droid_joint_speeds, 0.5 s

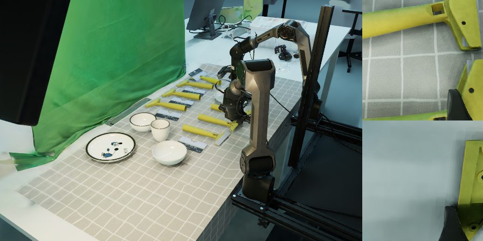R joints 3 111 -70 -9 52 1, 344 -295 24, -5 -9 -99, 11 -99 8, 38. L joints -45 100 -46 -70 20 112, 217 -28 32, 11 -60 -79, -99 1 -15, 27. Camera -250 1087 746, 48 -71 -52, -83 -56 0

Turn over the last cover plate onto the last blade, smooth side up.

[0.00, 0.00, 0.00, 0.00, 0.00, 0.00, 0.62, 0.00, 0.00, 0.00, -0.01, 0.00, 0.01, 0.78]
